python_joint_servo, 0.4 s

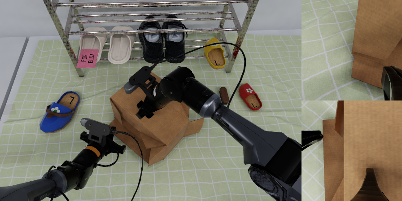R joints 41 119 -111 3 62 -6, 384 47 162, 28 29 -92, 72 -69 0, 50. L joints -23 90 -23 0 -31 0, 340 168 78, 79 -31 -53, -37 -93 0, 0. Camera 6 50 777, 54 -2 -84, -3 -100 0
right.servo_j([0.716, 2.071, -1.937, 0.047, 1.079, -0.097])
right.gripper.move(0.050)
left.servo_j([-0.394, 1.566, -0.401, 0.002, -0.548, 0.000])
left.gripper.move(0.000)

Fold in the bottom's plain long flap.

right.servo_j([0.718, 2.102, -1.911, 0.046, 1.115, -0.093])
left.servo_j([-0.413, 1.557, -0.292, 0.003, -0.558, -0.001])
